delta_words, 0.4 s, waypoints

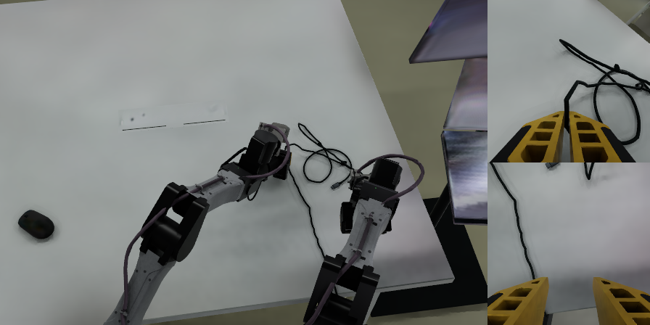R 263 1208 668, 2 94 33, 100 -2 1, 40. L 102 1280 909, 48 55 68, 87 -22 -44, 3. Camera 1326, 0 82 57, 100 0 0

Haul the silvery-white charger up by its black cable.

R left 30 down 20 near 76 tipnear 5 ccw 12 tipleft 1 open 1 L tipaway 0 close 3
